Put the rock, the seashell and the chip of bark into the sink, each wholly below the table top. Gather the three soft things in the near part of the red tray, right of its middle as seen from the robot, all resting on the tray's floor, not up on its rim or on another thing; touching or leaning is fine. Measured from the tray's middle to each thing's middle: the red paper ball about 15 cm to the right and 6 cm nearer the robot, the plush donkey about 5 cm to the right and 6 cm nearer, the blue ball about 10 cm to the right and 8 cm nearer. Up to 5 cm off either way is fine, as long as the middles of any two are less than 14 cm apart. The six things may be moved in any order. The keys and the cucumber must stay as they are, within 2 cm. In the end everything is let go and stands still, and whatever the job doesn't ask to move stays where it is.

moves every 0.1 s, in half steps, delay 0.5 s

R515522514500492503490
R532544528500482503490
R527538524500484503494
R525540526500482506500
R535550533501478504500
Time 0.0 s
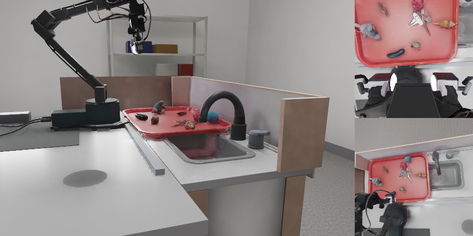C512 R473492482513599499472505596054

R537560536498474507500
R521538524500484506500
R521536524500484506500
R532548530498478504500
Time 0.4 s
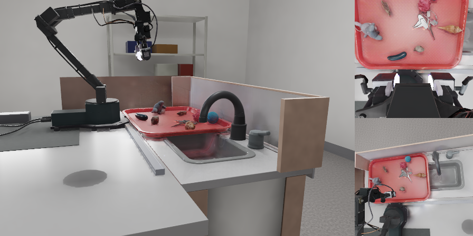C512 R477498486511599499464505593044

R537558536500476506500
R521540524500484506500
R521538524500486506500
R529548533501478504500
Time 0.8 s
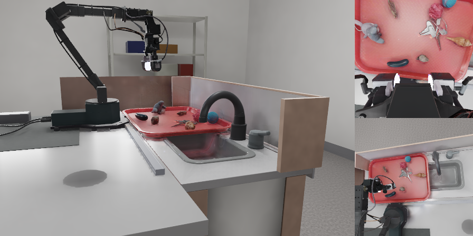C512 R483507491508600499452504588044

R533552535501478507500
R522536526501484504500
R520528523501488502500
R521526524502490499500
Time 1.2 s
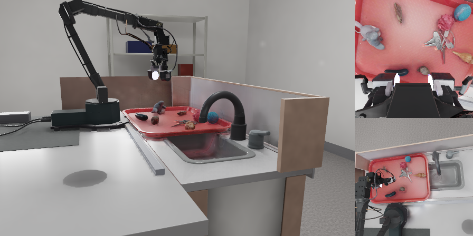C512 R490516496505600499440504580044

R521526524503492500500
R517520520501492502500
R516516518
R513514518503496497500
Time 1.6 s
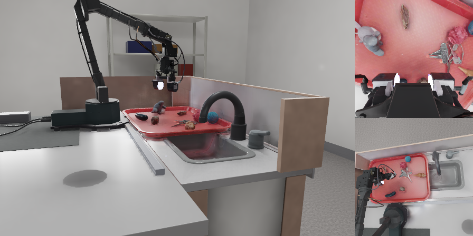C512 R494525500500600498431501572044

R510510515503494497500
R510510515503494500500
R513510515
R515510514503496497500
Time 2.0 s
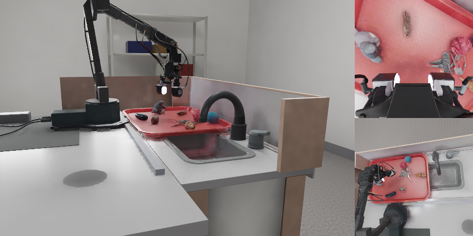C512 R497529503499600498428500569044

R508506512
R506502510
R504500510
R504500507
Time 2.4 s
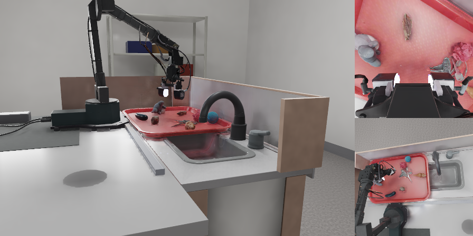C512 R498531504498600498426500567044

R505500509
R504500507
R504500507
R505498509
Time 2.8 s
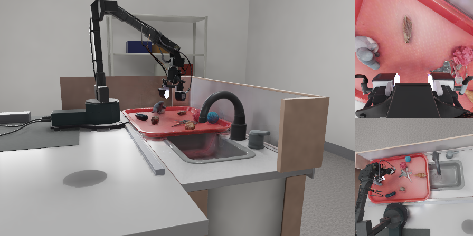C512 R499532504498600498425500566044

R504500507
R504500507
R505498509
R505498509
R505500509
R514510531
R524522551
R530530564
R528534566504500499500
R522522547
R516532536
R520546538
R511552528
R503544516
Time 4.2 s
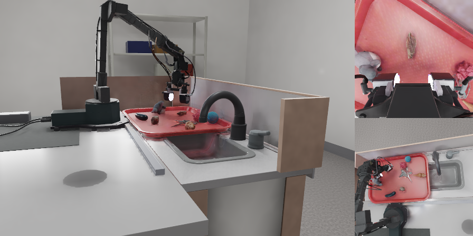C512 R504536513499600498424500565044

R501532507
R501526507
R497516505502500499460
R498508504502502499460
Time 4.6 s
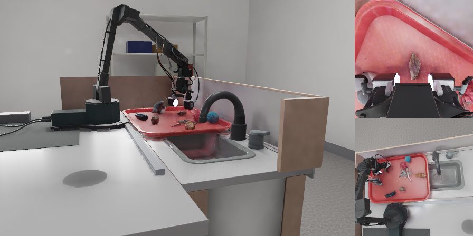C512 R508544519499600499424500565044

R497504505500500500471
R495504504501500502481
R498504504503500500481
R497502505502500499481
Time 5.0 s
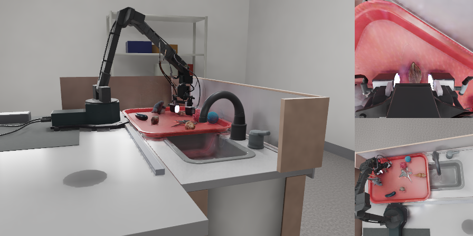C512 R509549521501600500424500565037

R503468500
R507432499
R503420479
R500424460505502496490
R501456467
R501486489
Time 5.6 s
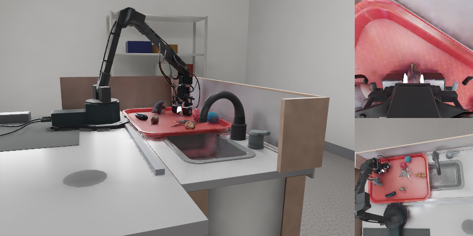C512 R508549520500600499424500565020

hold
R497502503
R497502503
R497502503
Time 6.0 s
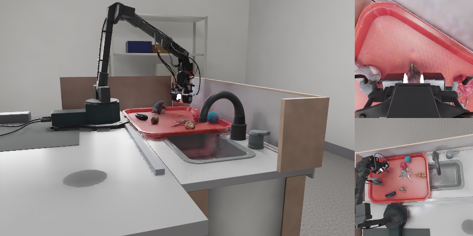C512 R509536516501600501425500566020

R497502503
R496502501
R497500503
R497500503
R495500504
R497502503
hold
R492500473
R488500444
R491498444502500499490
R494496444502496499490
R491498436500492500490
R491498429500492497490
R496496450
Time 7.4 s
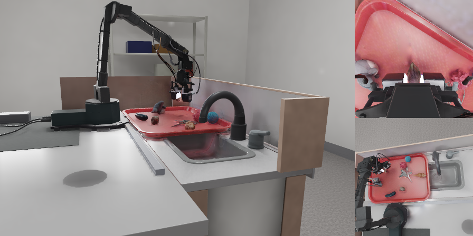C512 R507535509499600500424499565020

R497496452500496497490
R494498439500488497490
R492498427499492498490
R496498450
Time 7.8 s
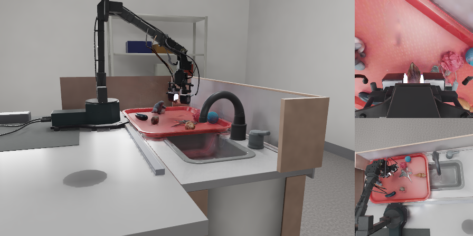C512 R505535498498600500421498561020

R496498453500494497490
R494498439500488497490
R494498426499492498490
R495500451
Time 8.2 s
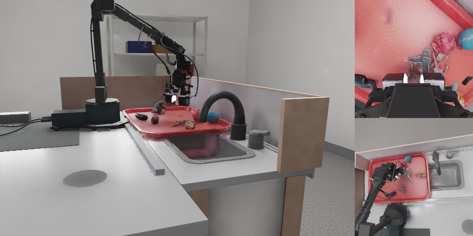C512 R504534486498600500417498555020

R495498451499496498490
R494498439499490498490
R494498426499492498490
R496498450
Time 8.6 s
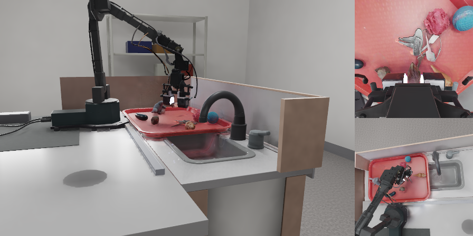C512 R502534475498600500413499550020

R499496450499496498490
R500496436497490497490
R496496426499492498490
R498498449
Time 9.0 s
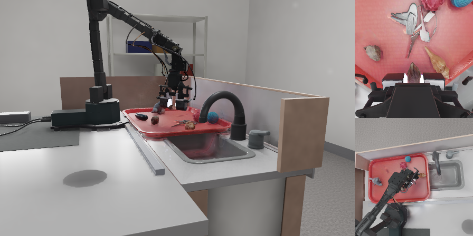C512 R500534461498600499410498543020

R503500449499494498490
R507502438499488498490
R508502424497492500490
R505502448
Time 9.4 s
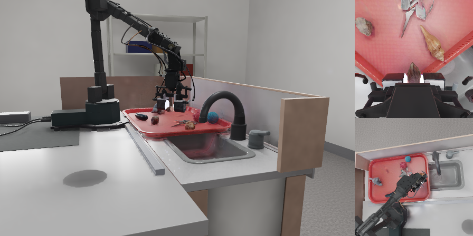C512 R499533449499600499407500537020

R519508454500494500490
R535514448500488500490
R542518439499490498490
R525512462
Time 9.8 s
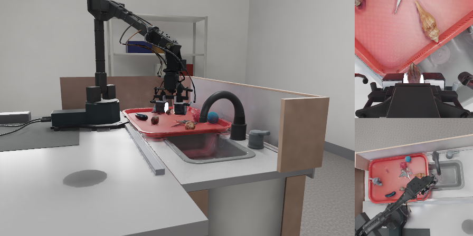C512 R500533437500600498405501531020

R533518474498494501490
R550526469498490501490
R560530466500488500490
R541524480500490500490
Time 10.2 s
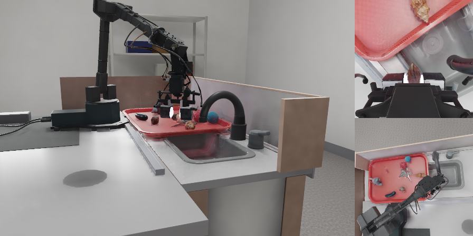C512 R504535429500600497403501526020

R543528486500490500490
R555534484498488501490
R561544481498486501490
R542530490500490500490
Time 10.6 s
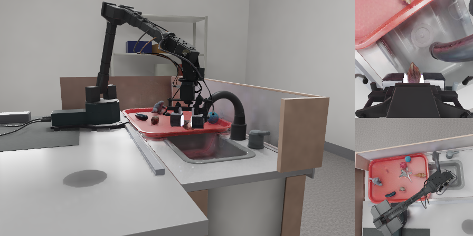C512 R512539421500600496402500522020

R524540495500494500490
R520550496499494498490
R514554495
R513536497499496498490
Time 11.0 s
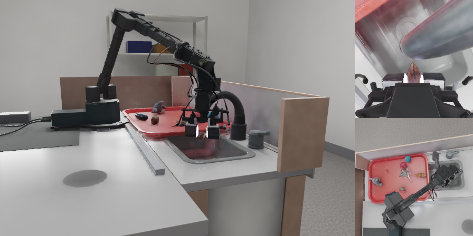C512 R521545416500600496401500515020

R511526498
R511524498
R508528501
R508522501
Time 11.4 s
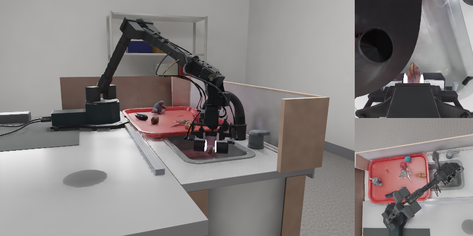C512 R524554415498600497401498512020

R508518501
R507518499
R507516499
R508516501
